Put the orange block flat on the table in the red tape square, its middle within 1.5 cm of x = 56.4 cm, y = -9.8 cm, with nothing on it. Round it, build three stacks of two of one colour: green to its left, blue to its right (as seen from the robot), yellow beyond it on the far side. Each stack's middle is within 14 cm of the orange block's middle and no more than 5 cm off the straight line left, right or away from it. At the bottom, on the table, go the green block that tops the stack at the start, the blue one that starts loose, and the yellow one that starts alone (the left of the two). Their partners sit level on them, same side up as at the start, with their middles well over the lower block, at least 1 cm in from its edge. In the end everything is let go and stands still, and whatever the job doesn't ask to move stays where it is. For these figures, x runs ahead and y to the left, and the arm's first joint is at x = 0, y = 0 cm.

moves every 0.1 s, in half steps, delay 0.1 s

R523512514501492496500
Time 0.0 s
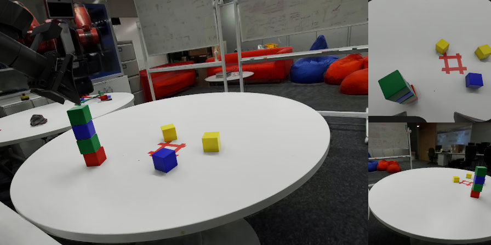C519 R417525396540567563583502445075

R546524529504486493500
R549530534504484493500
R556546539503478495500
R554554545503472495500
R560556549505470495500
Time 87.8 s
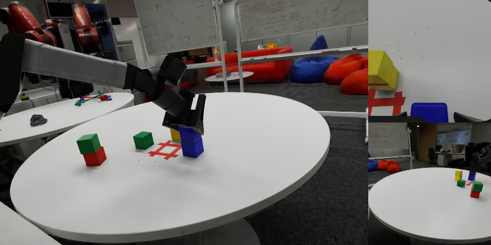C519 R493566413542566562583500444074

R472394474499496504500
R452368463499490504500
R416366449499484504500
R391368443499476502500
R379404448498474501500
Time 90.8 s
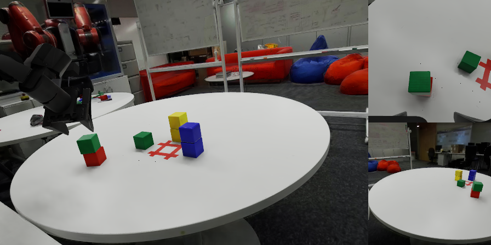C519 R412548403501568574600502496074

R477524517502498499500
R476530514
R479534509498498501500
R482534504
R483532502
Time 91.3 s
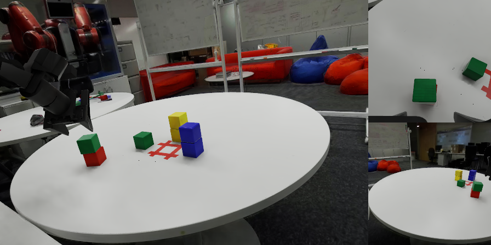C519 R410550408502565576600500498074

R484530500495498503500
R484530500495498503500
R482532499493498502500
R483530494493498502500
R486526490493498502500
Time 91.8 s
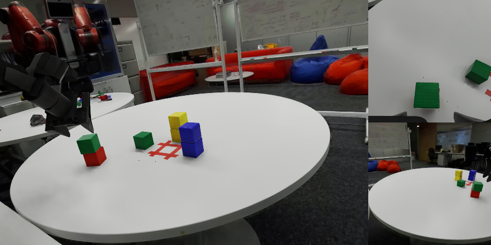C519 R409552410501565576600499499074

R489522485495500505500
R489522485495500505500
R489522485493500504500
R488522484493500504500
R488522484493500504500
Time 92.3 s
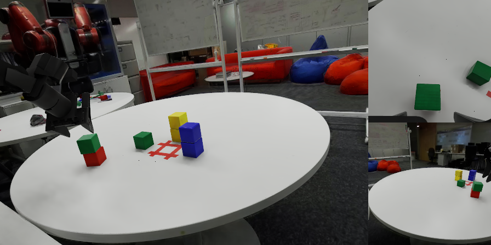C519 R409552411501565576600499499074

R488522482493500504500
R488522482493500504500
R488522482493500504500
R488522482493500504500
R488522482493500504500
R489518485495500503500
R492510490
R495504495
R497498497
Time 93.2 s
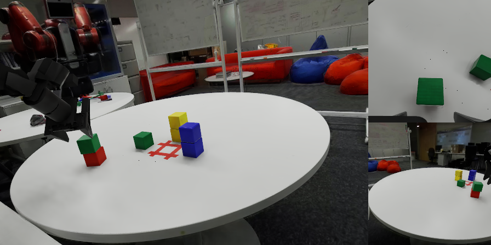C519 R408555409500567574600501499074

R496496499
R498496499
R498496499
R498496499
R498496499
R498496499
R498496499
R498496499
R498496499
R499496498
R499496498
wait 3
R501512513500502500500
R501526527500504500500
R504538540
R507546543
R510544540
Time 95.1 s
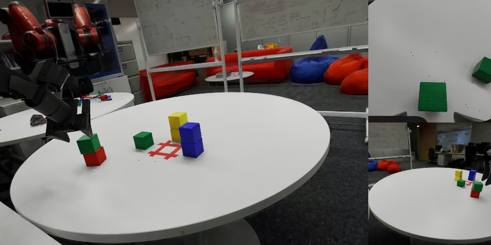C519 R407558412501567574600501499074

R511532536
R510522534
R511518530
R509516527
R509516527
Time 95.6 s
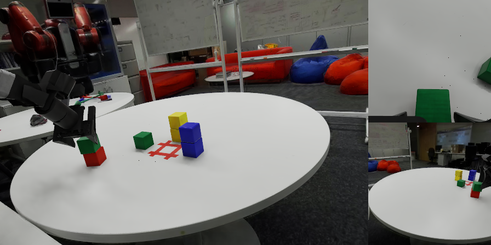C519 R407564416501568574600501498074

R509516527
R507516527
R508510523
R509504521
R509500519
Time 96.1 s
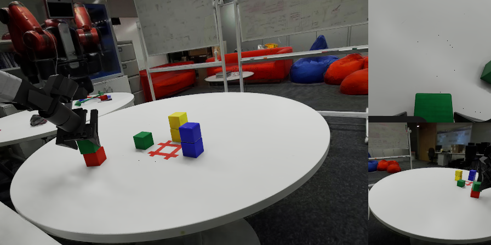C519 R407567418501568573600501498074

R510500517
R508500517
R509500515
R509502515
R509502515
R509500515
R509502515
R509502515
R509502515
R509500515
R509502515
R507500514
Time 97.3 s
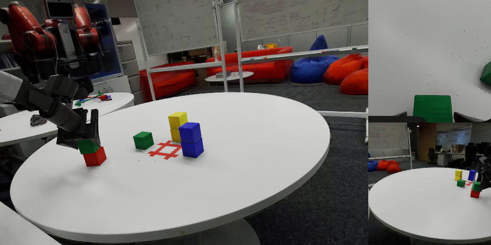C519 R407567419501568574600501497074

R507496512
R507494512
R507494512
R507496512
R507496512
R507496512
R507496512
R507496512
R506496510
R504496507
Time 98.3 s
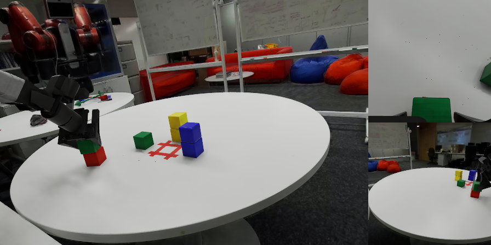C519 R408567420502567574600501497074

R501498502
hold
hold
hold
R500500500500500500460
R500500500500500500460
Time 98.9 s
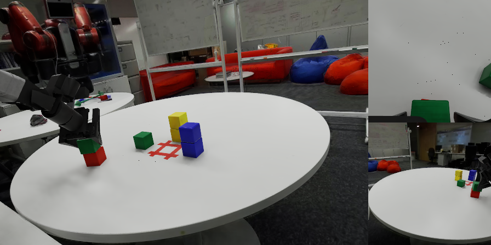C519 R408567420502567574600500497061

R500500500500500500460
R500500500498500499460
R500500500500500500460
R500500500500500500460
R515472506500508500490
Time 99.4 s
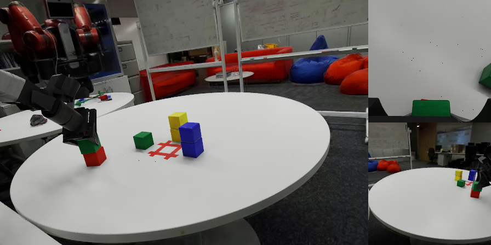C519 R408567420502567574600500497047

R528442513500518500490
R551428526500532500490
R564432531500542500490
R550464515495534503490
R552496507490540506490
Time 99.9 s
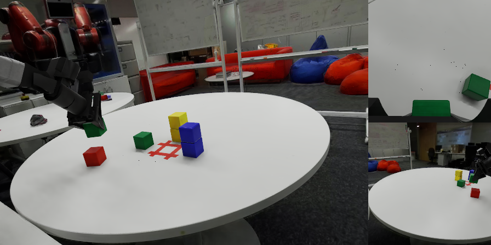C519 R416553429515563576598498482047

R559512505488544507490
R576516511490550506490
R581508515495550505490
R570504508498544501490
R559506503498534501490
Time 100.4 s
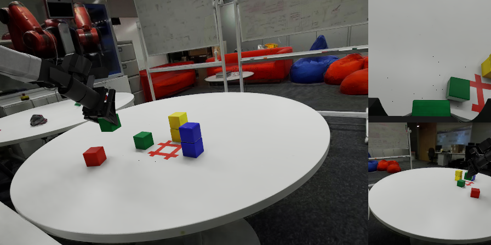C519 R428555434532566568591500457047

R548510500498524501490
R544512499498516501490
R540512498498514501490
R534508496498510501490
R527504499499508502490
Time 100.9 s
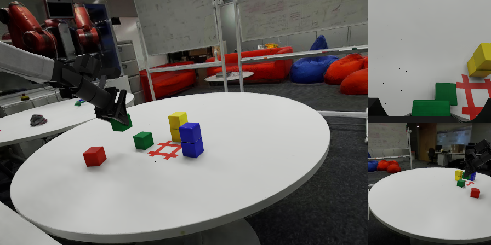C519 R435557435539567563585499448047

R523502500499506502490
R521504499498506501490
R523504498498506501490
R520506495498506501490
R515504491498506501490
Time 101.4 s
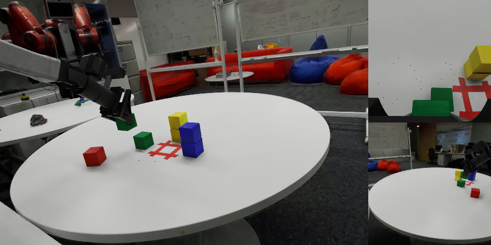C519 R438558437540566563584500446047

R510504492
R508502494
R506502493
R506502493
R506500493
R506500493
R506500493
R506502493
R506502493
R506502493
R506502493
R505502495
R503500495
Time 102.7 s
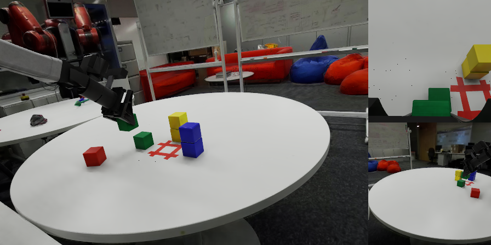C519 R439558436541567562583500444047

hold
hold
hold
R520506511
R536510522
R544514528
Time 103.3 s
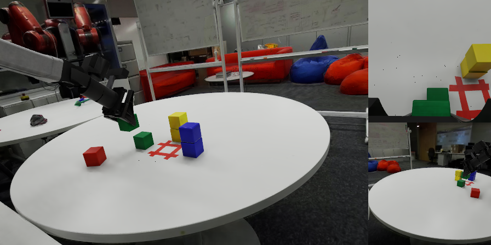C519 R442558438542567561582500443047

R531514516
R512522509
R502524507498494499490
R500524508500494500490
R503522511501494498490
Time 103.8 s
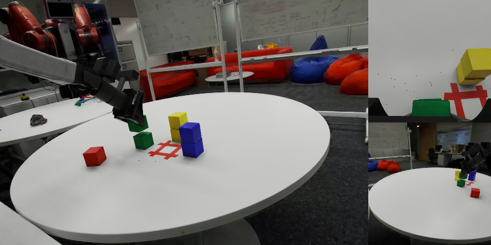C519 R447563439543568559581500441047

R505518514503494497490
R507516514503494497490
R507514514503494497490
R507514512503494497490
R505508512505494497490
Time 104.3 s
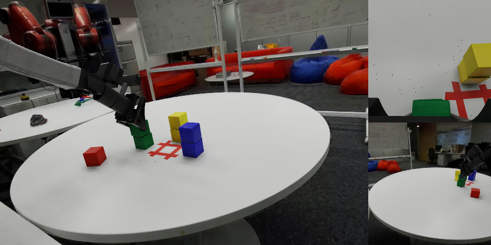C519 R447566440543569559581500441047

R504502509505494497490
R502502509503494497490
R500502508503494497490
R500502508502494499490
R498502508502494499490
R498504508502494499490
R498502508502494499490
R498502508502494499490
R498502508502494499490
R498502508502494499490
R498502506502494499490
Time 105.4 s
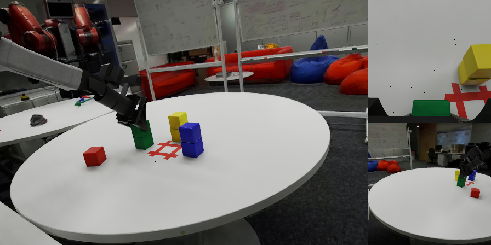C519 R448567440543568559581500442047

R500502506502494499490
R501502504
hold
hold
hold
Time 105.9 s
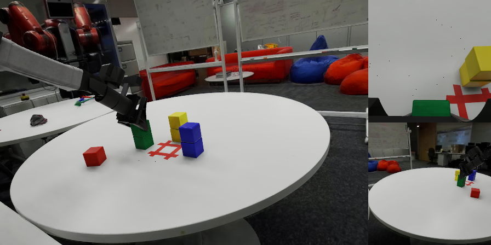C519 R448567441542568561582500443047

hold
R500502500501498498528
R500502500501500498528
R499502498500500500527
R497506495498500501508
R496508493
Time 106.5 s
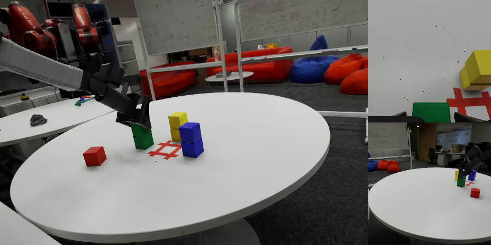C519 R448566442542566562583500444075

R496508493
R496508493
R496508493
R496508493
R488474484
R482438475
R467404452498496501500
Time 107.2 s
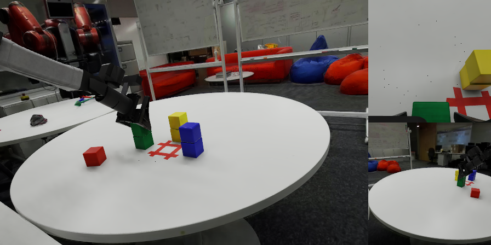C519 R448567441541568560583500444074

R457364437502490499500
R445364432505486495500
R434396427505482497500
R427446425498480501500
R440492443492484506500
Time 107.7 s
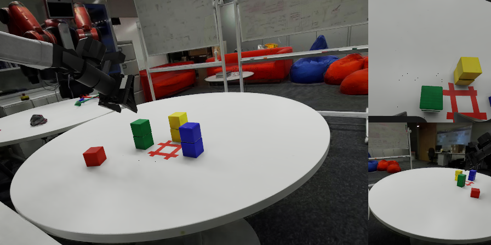C519 R440544430539564567587500450074

R438510446490482506500
R431508447495482503500
R415502436498478501500
R435484456502482499500
R438486467505482497500
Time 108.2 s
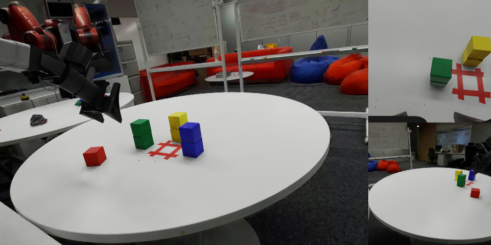C519 R428548418530569566591501459074

R433502470505480497500
R419524456502476499500
R438516467502482499500
R445516481505482497500
R451520491510482494500
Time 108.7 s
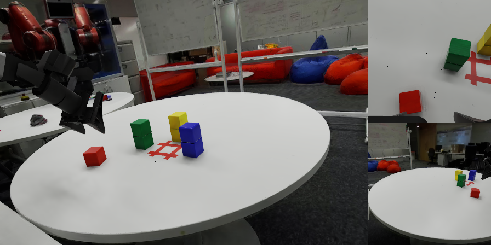C519 R418553411522570568595501468074

R441534487507480496500
R451526489507484496500
R468516504509486496500
R479508515512490495500
R483508518512492495500
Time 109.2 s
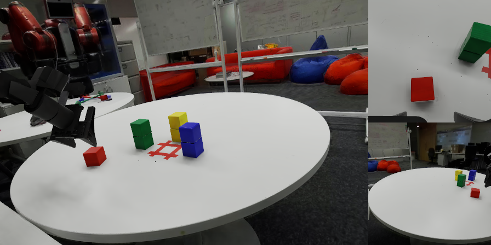C519 R410562408515570570597502477074

R481514516507492496500
R482518512505492497500
R485520511503494497500
R486522507
R486520507
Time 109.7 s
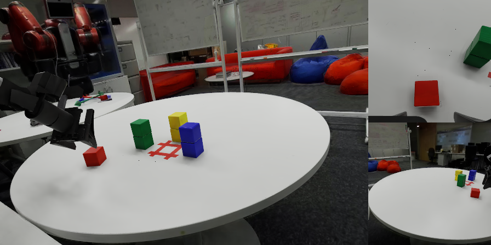C519 R408565411514568572598500480074

R486520505502496499500
R489516503
R489512501
R491506502
R491504502
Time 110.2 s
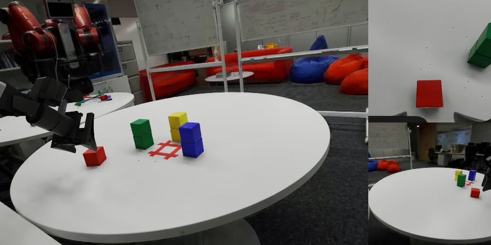C519 R407567411514567573598500481074

R492506500
R490506497
R490506497
R490506497
R490506497
R490506497
R490506497
R493506496
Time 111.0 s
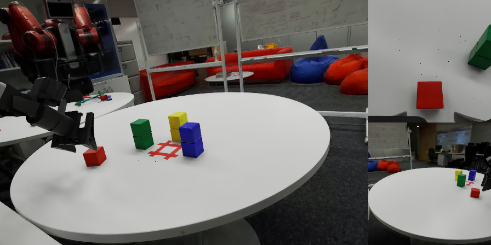C519 R407567412513567573598500482074

R497504497
hold
hold
hold
R506512510
R509524519500498500500
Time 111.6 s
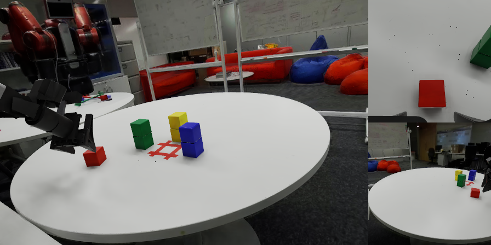C519 R406568412513567573598500482074

R511538530
R509536536
R510520542
R513502547509498496500
R515492547512500495500
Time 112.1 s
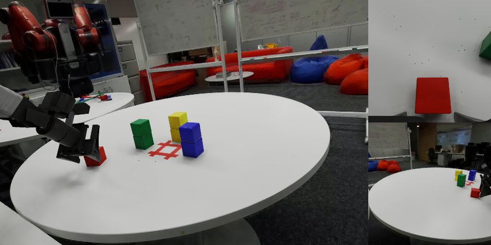C519 R406578414511571570599501484074

R516488541509502496500
R513492537507502496500
R512494532507502498500
R513496530505502497500
R513498528
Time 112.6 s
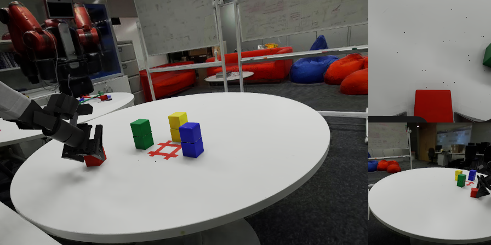C519 R407580418511569572599501485074

R512494526505502497500
R511488521505504497500
R510486517505504497500
R511486515504504499500
R511486515
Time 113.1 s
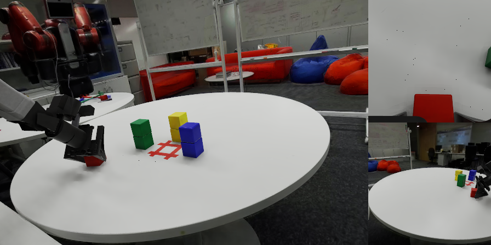C519 R408581420511569572599500485074

R509486515
R509486515
R509486515
R509486515
R509486515
R510490511
R505496505
hold
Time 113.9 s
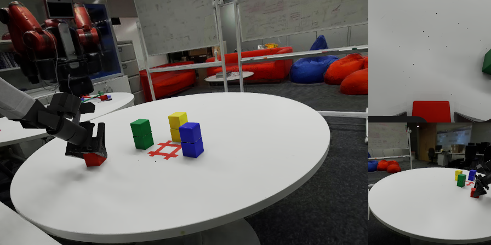C519 R409579422512567573599500484074

R501504498
R501504498
R501504498
hold
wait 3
R501500498500500500460
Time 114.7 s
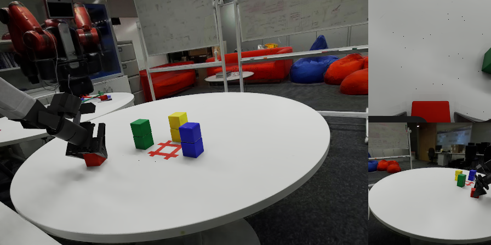C519 R409579422512567573599500483074

R501500498500500500460
R500500500500500500460
R500500500500500500460
R501500498500500500460
R500500500500500500460
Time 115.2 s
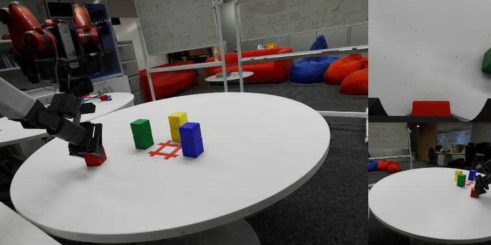C519 R409579422512567573599500483047

R503486503
R504470507
R507450512
R510430517
R505440512
R501454502
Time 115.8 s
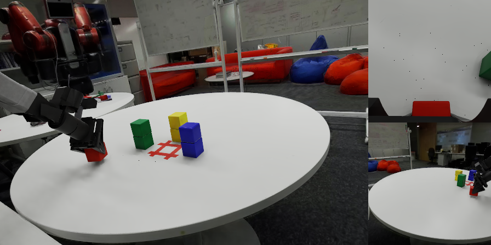C519 R410574425512568572599501483047

R500472494
R498482491
R499480496
R499478498
R500476500
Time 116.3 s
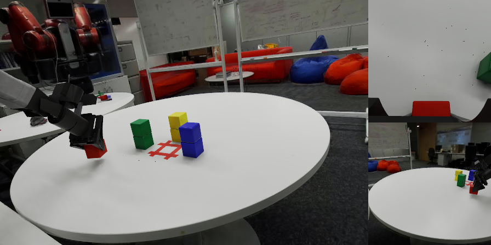C519 R410573424512569572599501483047

R500476500
R500476500
R500476500
R500476500
R500478500
R502482501
R500492500
hold
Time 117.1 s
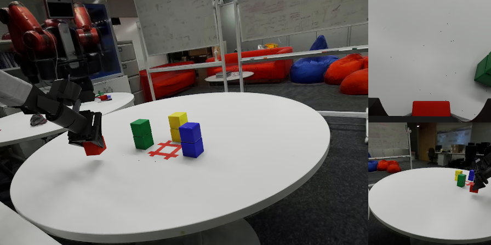C519 R410570424512567573599500483047

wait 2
R531500494500504500490
R559498487500510500490
R568498485500512500490
R583498484501514498490
R582506488498512499490
R584514487498512501490
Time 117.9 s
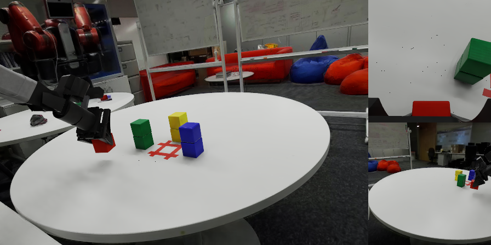C519 R423567422521566572596500473047

R561522489495508503490
R559526489495508503490
R563526490495510503490
R578524494495512503490
R564522492495510503490
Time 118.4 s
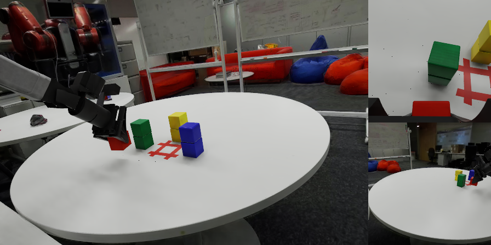C519 R435568420527566570593500464047

R569526495495512503490
R568530499495512503490
R582536503495516503490
R565534498495514503490
R565538503495516503490
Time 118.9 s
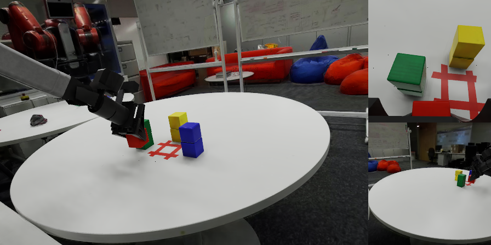C519 R452568421535565567589499454047

R565542511495516505490
R568544518497516505490
R563546512497516505490
R539540500495512505490
R531542500495508505490
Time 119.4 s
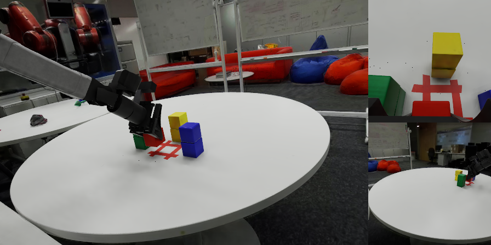C519 R463571425541565564584499447047

R524542504495504505490
R525544507497504505490
R524546504497504505490
R520544501495504505490
R520542501495504505490
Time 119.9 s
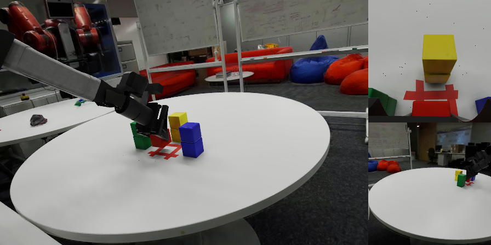C519 R467574427541566563584500445047

R520538501497504505490
R518540501497504505490
R517540498497504505490
R511538497495502505490
R508536494495502505490
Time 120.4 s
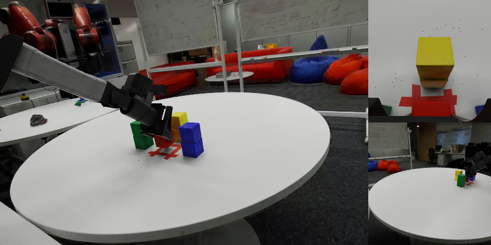C519 R469575429542565563583500445047

R506534493495502503490
R506532493
R506532493
R506534493
R504532493
R504532493
R503532495
R503532495
R503532495
R503532495
R503534495
R503530495
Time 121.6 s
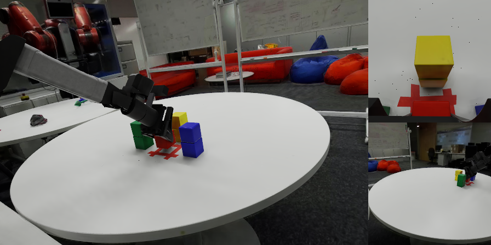C519 R470576428542566562583500444047

R505520495
R507508498
R507504498
R506506500
R506504500
R506504500
R506504500
R506504500
R504504499
R504504499
R504504499
R504504501
R504504501
R504504501500500500518
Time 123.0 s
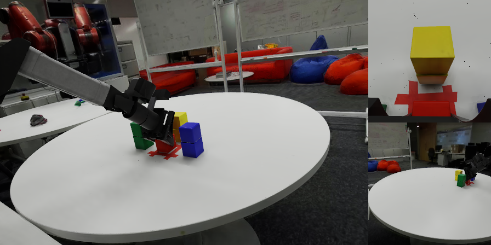C519 R470579428541568561583500444047

R504502501500500500518
R504500501500500500518
hold
R501506498
R499508498
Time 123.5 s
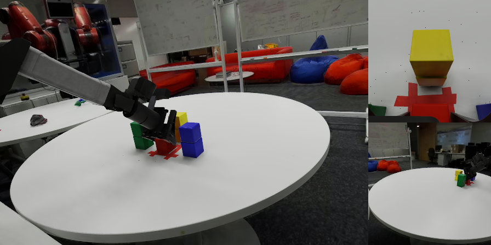C519 R470578428542567561583500444064

R499508498
R499508498
R492468490
R487428480
R476388465
R469348453
R478362465506500493500
